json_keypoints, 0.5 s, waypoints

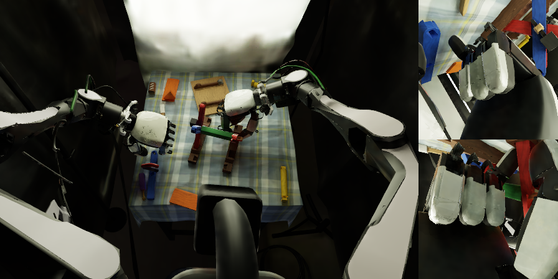R 423 -50 35, -79 18 -58, -24 -97 3, 13, tips 45 91 65, 46 52 71, 24 75 6, 38 73 -9, 50 73 -26. L 359 202 28, -50 -2 -86, 5 -100 0, 31, tips 38 -101 73, 39 -43 75, 23 -73 11, 38 -73 -4, 48 -73 -18. Camera -12 25 755, 50 1 -86, 3 -100 1
{"right": {"points": [518.7, -71.3, 104.5, 427.3, -34.2, 34.2, 419.5, -65.8, 35.2], "thumb": [44.6, 91.0, 65.2], "index": [45.5, 51.9, 70.5], "middle": [23.9, 75.5, 5.6], "ring": [38.2, 72.9, -8.8], "little": [49.6, 72.7, -26.0]}, "left": {"points": [419.4, 204.7, 131.8, 360.2, 176.5, 28.1, 357.6, 227.7, 28.3], "thumb": [37.6, -100.9, 72.6], "index": [38.8, -43.1, 74.8], "middle": [22.9, -72.7, 11.3], "ring": [38.2, -72.6, -3.5], "little": [47.6, -73.1, -18.3]}}

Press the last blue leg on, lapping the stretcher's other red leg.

{"right": {"points": [519.5, -71.8, 103.9, 426.3, -40.6, 34.4, 421.5, -60.0, 35.0], "thumb": [44.7, 91.4, 65.3], "index": [45.6, 51.4, 70.8]}, "left": {"points": [411.7, 204.8, 120.9, 351.5, 172.4, 18.0, 348.7, 231.1, 17.9], "thumb": [37.6, -101.1, 72.6], "index": [38.8, -42.9, 74.9], "middle": [23.0, -72.7, 11.3]}}
